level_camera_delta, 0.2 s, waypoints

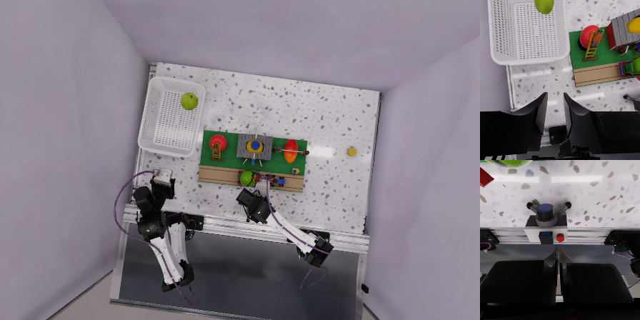R 62 1296 -176, -2 100 -1, 99 2 -12, 0. L -292 1190 -32, 19 65 73, 97 0 -25, 30. Camera 1429, -1 100 4, 100 1 0

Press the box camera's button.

R506480496499500499500 L500500500500500500499
